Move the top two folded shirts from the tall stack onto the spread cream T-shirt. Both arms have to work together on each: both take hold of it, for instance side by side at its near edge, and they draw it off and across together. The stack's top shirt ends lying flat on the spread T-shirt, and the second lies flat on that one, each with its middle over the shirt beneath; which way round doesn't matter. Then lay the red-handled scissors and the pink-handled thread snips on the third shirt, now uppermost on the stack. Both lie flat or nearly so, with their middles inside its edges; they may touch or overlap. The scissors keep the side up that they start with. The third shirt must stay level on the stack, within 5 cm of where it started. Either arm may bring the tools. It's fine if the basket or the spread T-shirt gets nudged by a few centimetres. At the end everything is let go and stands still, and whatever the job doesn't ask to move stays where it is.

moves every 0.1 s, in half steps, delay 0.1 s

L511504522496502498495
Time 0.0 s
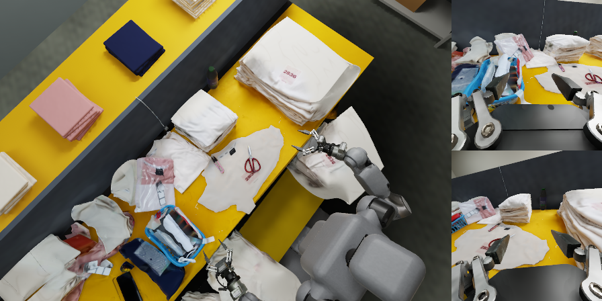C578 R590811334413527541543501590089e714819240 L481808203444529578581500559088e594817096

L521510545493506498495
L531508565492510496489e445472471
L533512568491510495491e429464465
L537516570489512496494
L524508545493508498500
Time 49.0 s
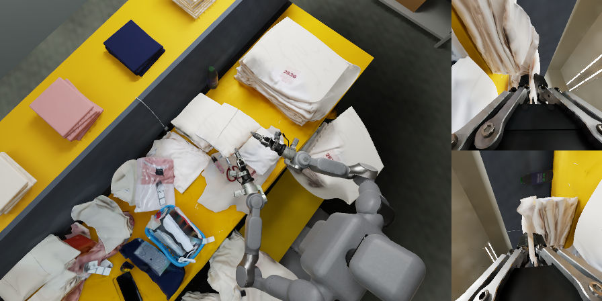C578 R534814341414500551500600500013e688825281 L514814322468499595501400499012e531825161

R569508477 L569508477e536528481
R570506475 L570506475e546532480
R569508477499502498490e564476458 L568508475497502497490
R569506477e561476452 L569506477
R572506477 L570504475e550530479
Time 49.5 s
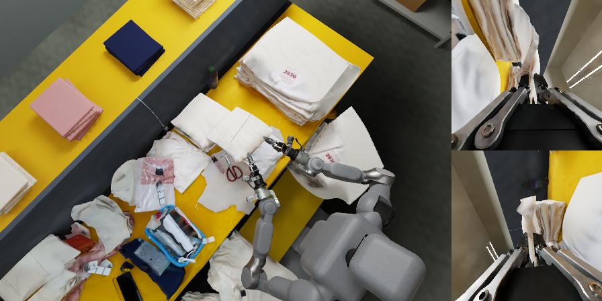C578 R551814334414500552500600500012e705819273 L530815316468499595502400500012e538830157

R567508478500504497490 L568506475e563534479
R567508478 L568508475501502494490
R572506477 L570504475
R570508478 L569506477e559524480
R569518479 L567516478496502498490e572528477
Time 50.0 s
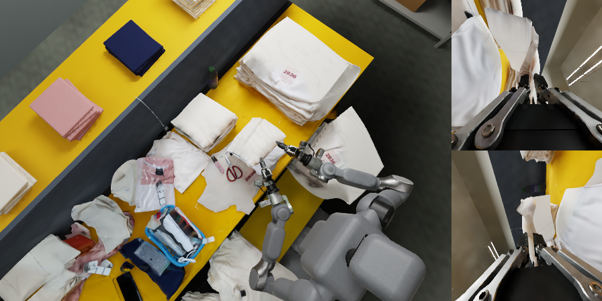C578 R567814328415500553500600500012e719809263 L546815310469499595502400499012e549836153

R569530479496502495490 L569530477495502497490
R548528486496502495490 L547528485496502495490
R525542495495502491490e511490475 L525542492491502495490e544512484
R511558501494502487490e500502487 L512556498488502495490e547512487
R508574504491502486490 L507570499484500493490
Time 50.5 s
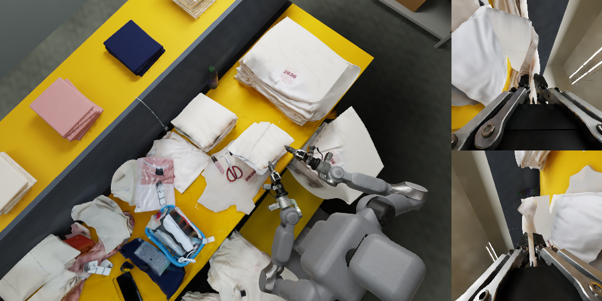C578 R578821324415505553504600497012e727801254 L557821306469504595500400504012e561840149

R505576503491502486490 L506572501484500493490
R503570503493502485490 L504568502485500494490
R503568503493500485490 L503566500485502494490e526506497
R503552503490500485514 L503550500482502494514e522506505
R503540503489500481506 L503536500481500493506
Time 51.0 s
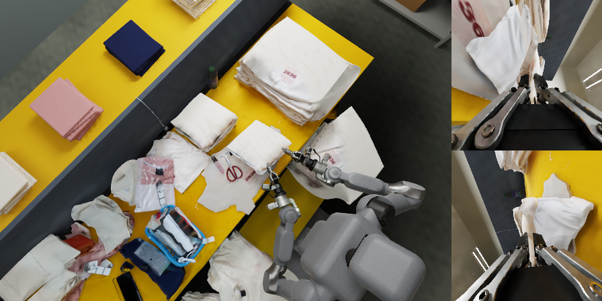C578 R578837324417519552516598490013e726802255 L557837306470518594495402518012e565841148

R503526503490500482518 L503524500482500494518
R504524502490502482513e497500513 L503514503485500494512
R518518493494502487511e508490494 L516506492489500496510
R526506484498500494500 L527496483495500497500
R533512480496500495500 L534496482
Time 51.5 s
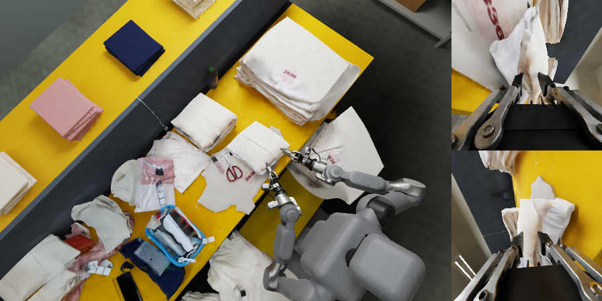C578 R579841323420532550528595483031e726801258 L558843304471533590490406531031e566842150

R522514489 L521498491
R519512492 L516500492499502498500
R519510492499502496500 L517500489
R519512489498502494500 L519498489
R519512492 L518498490497500500500e521504493
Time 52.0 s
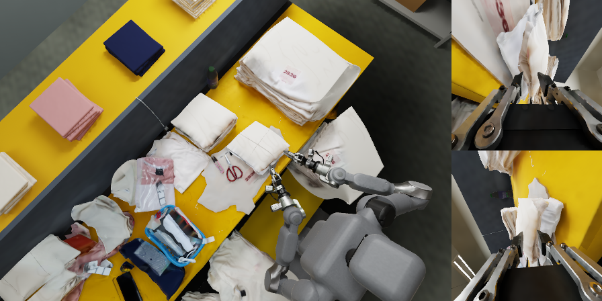C578 R583841319420534550529594483032e729797255 L562843301471534590490406532032e567842148

R519512492 L517498489e522504495
R515512496e505492488 L515494496e497500500
R513512494 L512496495
R513512497e504494492 L509496498e483496501
R513512497 L510498497
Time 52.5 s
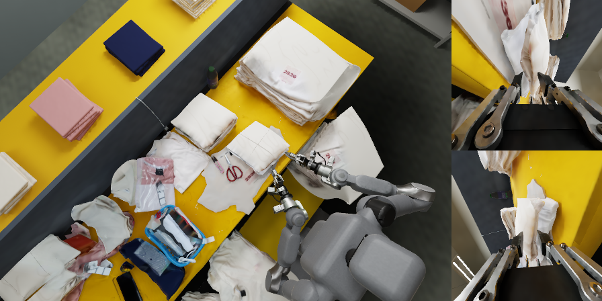C578 R586841318421535550530594482032e731795253 L565843299471535589489406534032e568842147

R510512500 L507498499
R507512499 L507498499
R507512499 L504498499
R508512501 L503498500
R508512501 L504498502
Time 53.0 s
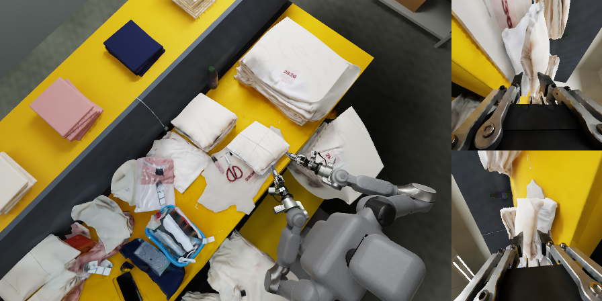C578 R586841317421535550530594482032e731794252 L565843299471535589490406534032e567842147

R506510501 L506498501
R503506500 L504498499
R501504502 L503498500
hold
hold
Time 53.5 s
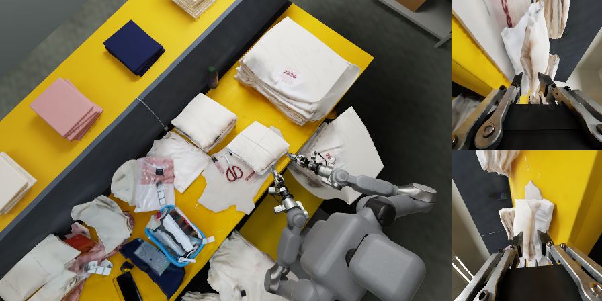C578 R587842317421536550531593482032e731794252 L566842299471535589490406533032e566841148

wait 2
R493474498502496493500 L491474502494506505500
R487448497506494485500 L483446501490510510500
R465422492512488480500 L457416499490512519500
R449420485513484479500 L444420492485516523500e426478536
R432432484518482478505 L432434486483516527507
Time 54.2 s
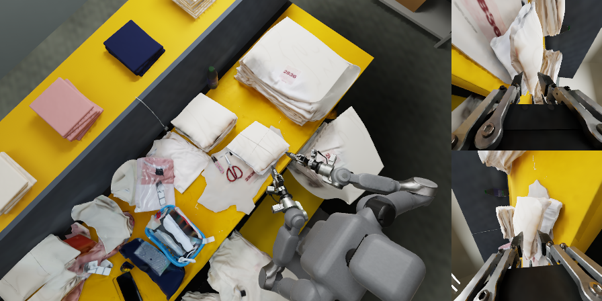C578 R584835316425545548544589486032e729791263 L562834298476542587500410544032e558839152

R425454482518482475505 L429456481485516528507
R420468478515482474505e403502658 L428474476483518527507
R417470478516482476500e387522633 L427478475482516525500
R437474487511488488500 L446478485490508519500
R437476487510488487500 L449480485490510516500
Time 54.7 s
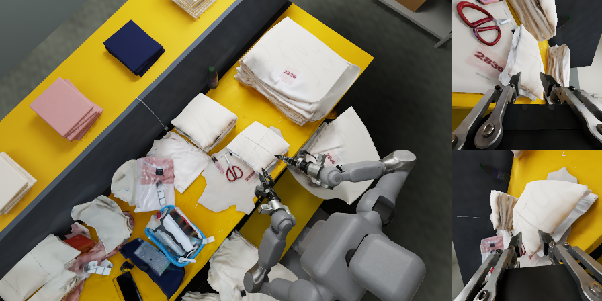C578 R569828312431557544564576503037e710793295 L546827293479551583527421555040e539831153

R432484484513486479500 L442486478484516521500
R439474489511488488500 L441482482490508519500
R438476484508488488500 L448484484488510517505
R435486484512488477500 L444488476484516521505
R442482486508490488500 L442482483490508519500
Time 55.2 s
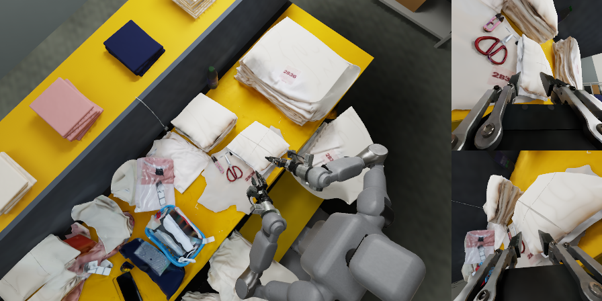C578 R556827309438565544577562516037e685804306 L536825288481558579545434560043e528822151

R441486482508488488500e397498533 L446486482488508517500
R438498479512486474500e381414583 L441490476481516521500
R425498472515484472500 L419484471479516528505
R428496485521484472500 L422482471482516528505
R456496497516490482500 L451488481490508516500
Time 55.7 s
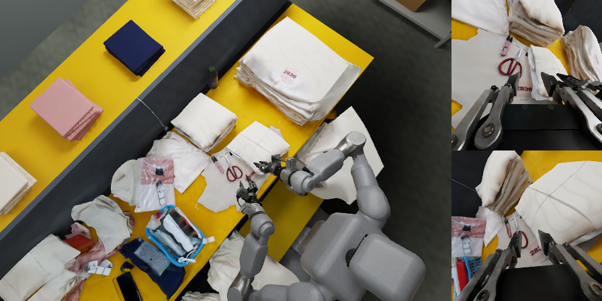C578 R541827302447574541585545529037e656793320 L522822282479566572565454561047e518811147

R456500494516490484500 L449486480489508515500e464442478
R453522474511488478500e397408507 L443490472484514518500e456422472
R454514479512490483500 L438486476487508519500
R456516482513490484500 L450492477487510516500
R456534469512488477500 L447492471484514518500e474434472
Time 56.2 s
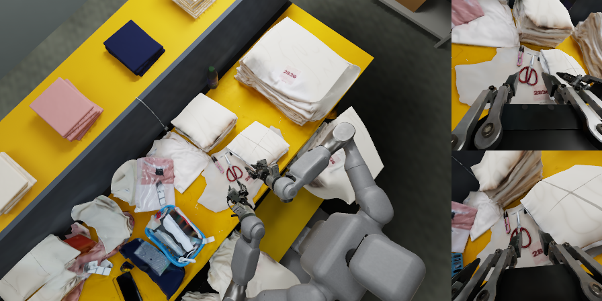C578 R530830298455577545587527540037e632770324 L509819276476570567576471558049e510797142

R463528471510490481500e413444476 L446492472487510516500e474430472
R465520480511492485500e427452475 L455490477487510516500
R469522481510492487500 L462496479489510515500
R472524479507492486500 L461492481490506513500e488448482
R478520482505494488500e450468474 L469496481492506509500e483432480
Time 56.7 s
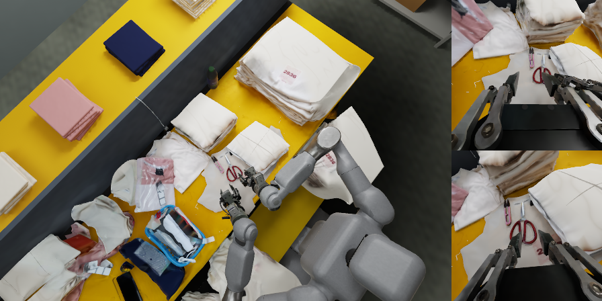C578 R522838291464580548587510549037e613762319 L499818270472574561585489552049e506785137

R484514487504496492500e459456479 L477494488495504507500
R483504496506498495500 L478498489495502507500
R488506495505498496500 L485498492495504507500e494460492
R490510490503496495500e475466482 L482496491494504505500e494456489
R491510492503496495500e473458480 L481496490497502505500
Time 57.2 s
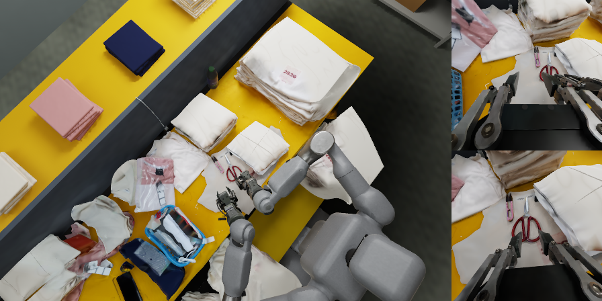C578 R519841288468581549586503552037e604756314 L495817268470575559587496549049e503774134

R486502499505496496500 L484498490497502505500
R489506496502498496500 L487500490495502504500e496464493
R492506494e483482486 L491496495e496460495
R496504495e488482489 L491496495
R496496501 L495500497
